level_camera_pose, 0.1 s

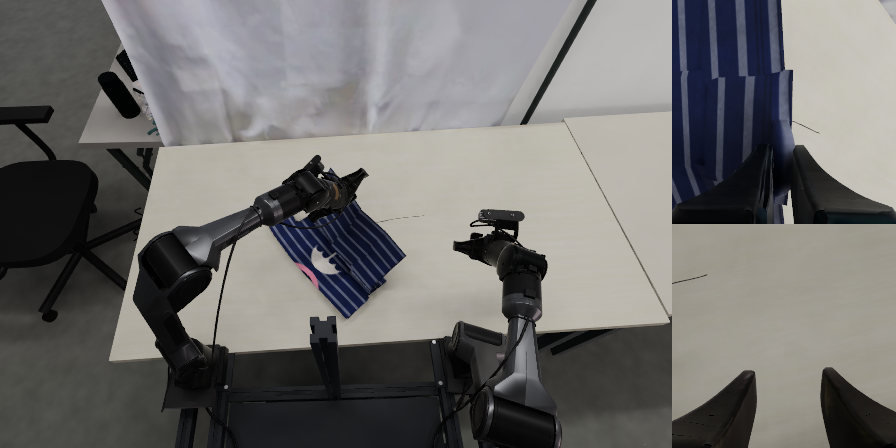R 323 763 397, 8 80 59, 99 1 -15, 36. L 13 726 507, 36 80 48, 74 -56 38, 12. Camera 939, -2 86 51, 100 2 0
R581691349508580559599501485036 L503682377536580548574444538012

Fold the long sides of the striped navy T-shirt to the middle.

R581691349508580560599501485036 L507663377551575543574437522000
